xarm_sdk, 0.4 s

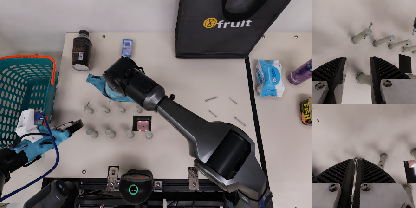R 313 130 102, 14 32 -94, -30 -89 -35, 5. L 220 256 75, 58 -40 -71, 4 -86 51, 32. Camera 107 -24 691, 29 1 -96, 1 -100 -1
right.set_servo_cartesian([313.2, 129.9, 102.2, -159.6, -1.8, -19.0])
right.set_gripper_position(41)
left.set_servo_cartesian([220.4, 256.3, 74.9, 144.6, -29.0, 21.3])
left.set_gripper_position(285)

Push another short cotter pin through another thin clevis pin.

right.set_servo_cartesian([324.0, 146.2, 89.8, -158.0, 0.5, -26.5])
right.set_gripper_position(17)
left.set_servo_cartesian([220.5, 256.4, 74.9, 144.6, -29.0, 21.4])
left.set_gripper_position(294)
